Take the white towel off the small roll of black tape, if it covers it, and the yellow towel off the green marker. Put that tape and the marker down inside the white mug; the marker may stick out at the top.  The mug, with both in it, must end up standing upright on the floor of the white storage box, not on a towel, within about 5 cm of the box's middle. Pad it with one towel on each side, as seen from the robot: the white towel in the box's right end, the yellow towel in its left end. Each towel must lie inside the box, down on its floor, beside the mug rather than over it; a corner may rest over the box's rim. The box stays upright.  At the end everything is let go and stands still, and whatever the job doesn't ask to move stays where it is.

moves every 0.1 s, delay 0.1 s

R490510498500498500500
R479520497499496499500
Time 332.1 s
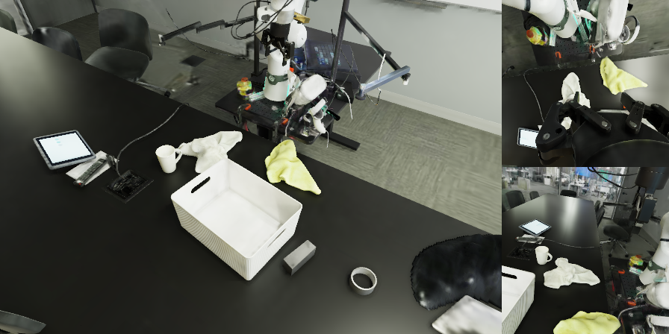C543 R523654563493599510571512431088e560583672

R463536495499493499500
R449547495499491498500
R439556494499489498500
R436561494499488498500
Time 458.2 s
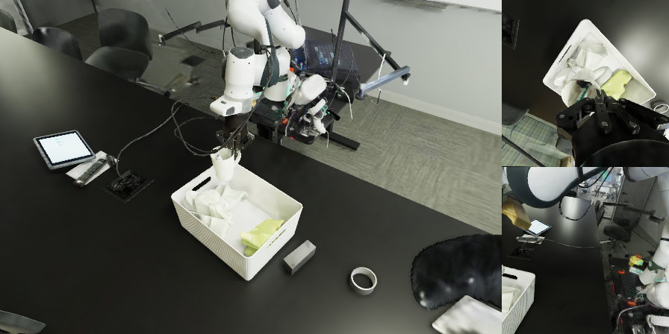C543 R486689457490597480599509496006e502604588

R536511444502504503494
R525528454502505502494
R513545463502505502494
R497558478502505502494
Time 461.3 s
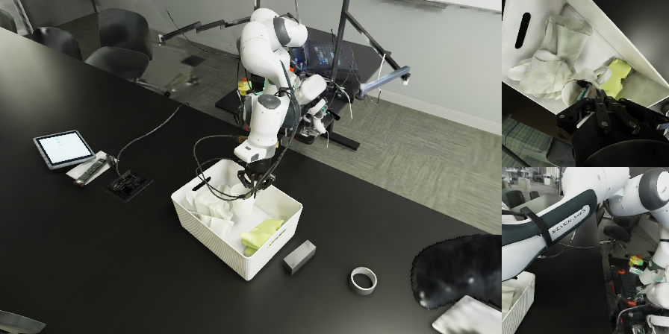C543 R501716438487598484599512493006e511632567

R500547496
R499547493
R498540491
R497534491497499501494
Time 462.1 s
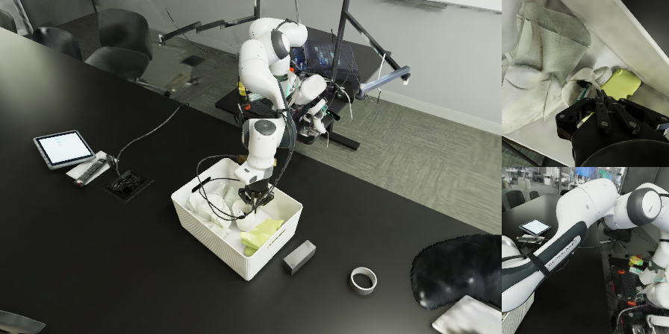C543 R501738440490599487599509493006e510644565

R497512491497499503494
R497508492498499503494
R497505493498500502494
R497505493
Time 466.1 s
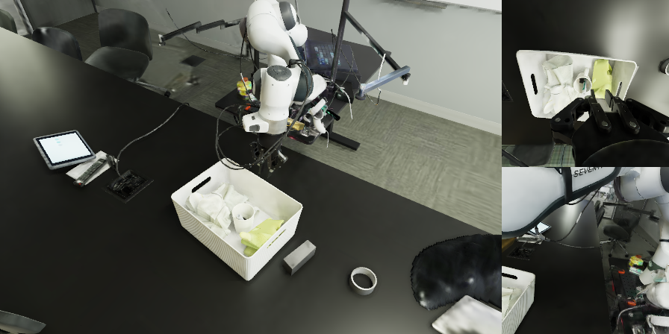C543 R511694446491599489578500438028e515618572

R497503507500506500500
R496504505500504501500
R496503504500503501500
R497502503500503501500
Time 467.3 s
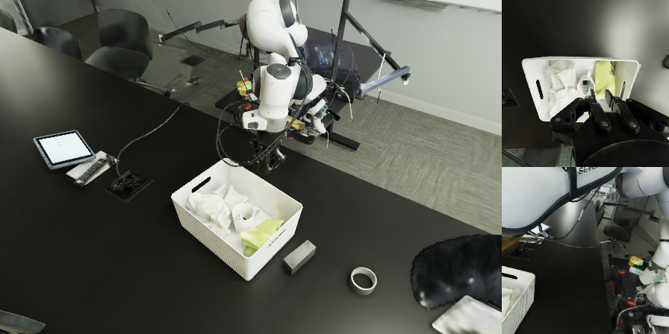C543 R510694448491599491574501433028e514615574

hold
hold
hold
hold
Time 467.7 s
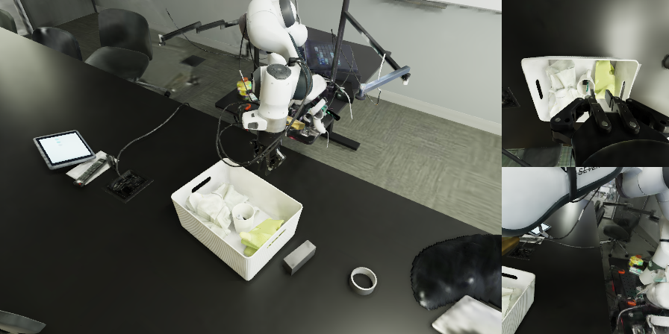C543 R510694448491599490574501433028e514615574

hold
hold
hold
hold
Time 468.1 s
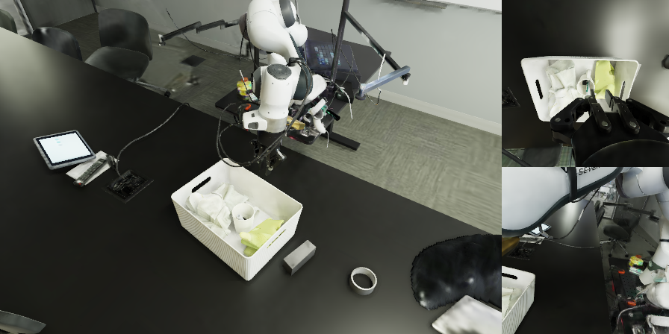C543 R510694448490599490574501433028e514615574

hold
hold
hold
hold
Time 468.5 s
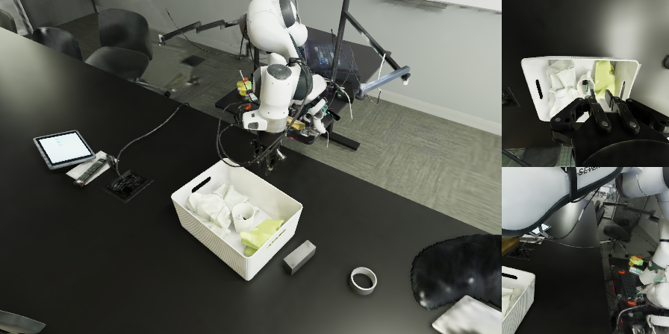C543 R510695448490599490574501433028e514615574

done
